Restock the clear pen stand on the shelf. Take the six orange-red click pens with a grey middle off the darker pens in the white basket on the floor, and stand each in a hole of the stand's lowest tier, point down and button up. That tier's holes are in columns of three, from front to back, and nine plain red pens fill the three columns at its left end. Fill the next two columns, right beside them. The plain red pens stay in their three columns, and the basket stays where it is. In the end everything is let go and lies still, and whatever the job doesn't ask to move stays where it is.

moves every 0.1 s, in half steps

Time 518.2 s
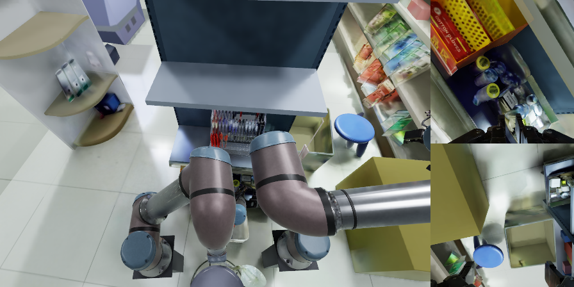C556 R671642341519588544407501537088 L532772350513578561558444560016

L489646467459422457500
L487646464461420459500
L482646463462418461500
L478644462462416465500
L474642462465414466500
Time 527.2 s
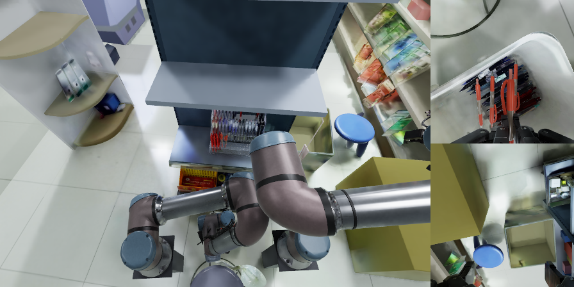C556 R671642341519588544407501537088 L511843322496599512417490556008

L496478499
L498490498
L498496500
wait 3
L505498503
L520488510503500495493
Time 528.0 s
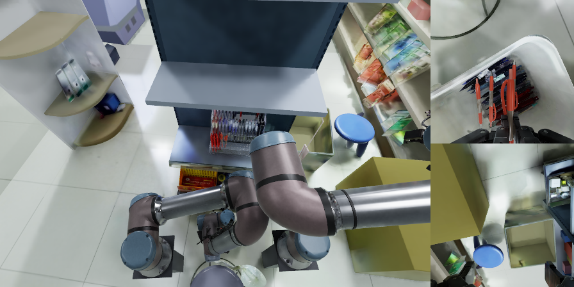C556 R671642341519588544407501537088 L511841322496599512417490555008

L545476524510500488493
L578456542518498476493
L612432559526498464493
L643402576533496453493
L669368591540492443493
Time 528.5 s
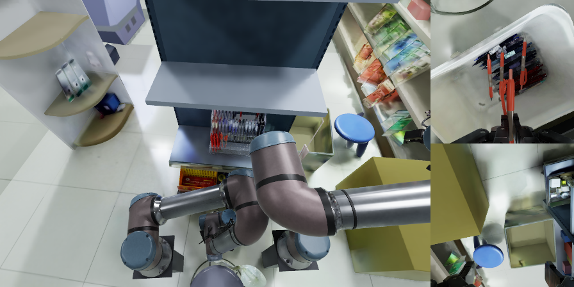C556 R671642341519588544407501537088 L523833329508597522416495554008

L687332602546488434493
L647360581536490446493
L652328588541486439493
L651290592543482430493
L621324574535484442493
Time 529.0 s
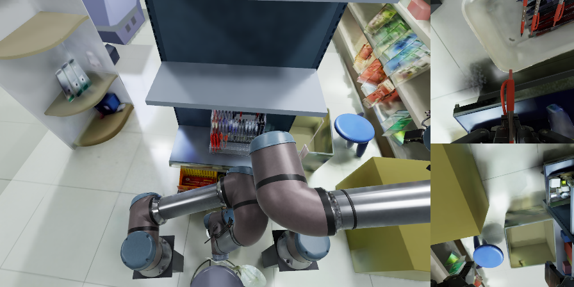C556 R671642341519588544407501537088 L547809342536583543414511550008

L623280584539478429493
L613238588541472418493
L585282571532476433493
L572236575535468420493
L543302555525476440493
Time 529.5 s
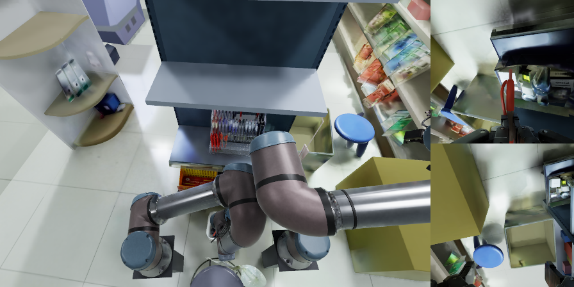C556 R671642341519588544407501537088 L562778353554559561416532544008

L529254562528468425493
L501214567527458409493
L492262555522464424493
L460234557521456408493
L421224554516450397493
